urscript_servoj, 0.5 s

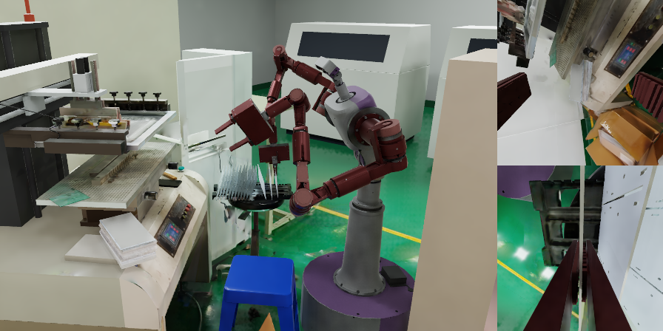R joints 56 48 -59 -115 100 49 -27, 270 -416 -33, -9 1 -100, 99 -10 -9, 2. L joints -10 81 -52 -114 -22 115 22, 571 260 369, 84 -9 -54, -53 -36 -77, 91. Camera 651 1776 822, -10 -93 -34, -99 11 0
servoj([0.9721, 0.8453, -1.0254, -2.0133, 1.7431, 0.8470, -0.4643]) # right
rq_move(251) # right
servoj([-0.1747, 1.4092, -0.9091, -1.9945, -0.3876, 2.0067, 0.3908]) # left
rq_move(2) # left

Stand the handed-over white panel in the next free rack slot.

servoj([0.9666, 0.8444, -1.0270, -2.0099, 1.7353, 0.8396, -0.4661]) # right
rq_move(255) # right
rq_move(0) # left
